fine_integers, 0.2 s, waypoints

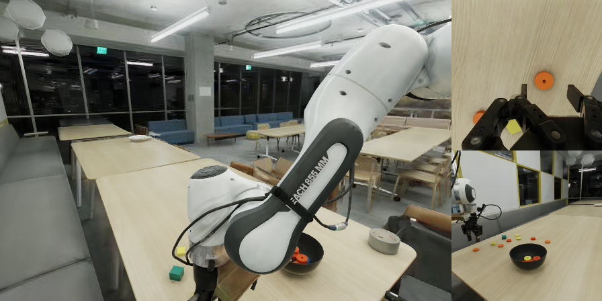R 484 331 71, -3 0 -100, -9 100 1, 58. Camera 200 578 550, 69 -69 -24, -71 -71 1
48423,33109,7072,1455,-31041,-60,5815

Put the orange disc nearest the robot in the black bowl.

49196,33457,6137,1340,-31303,21,5866
